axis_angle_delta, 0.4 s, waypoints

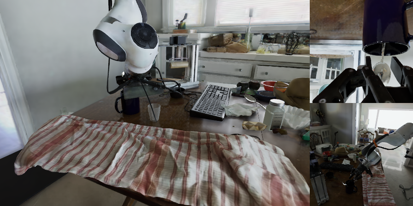R 610 127 127, 23 76 -61, -96 27 -2, 34. Camera 300 -536 343, 50 78 -38, 84 -54 -2

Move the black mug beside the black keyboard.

position: 0.8 -1.4 0.8; rotation: -0.54 0.33 -0.77 30.6; gripper: 3.3
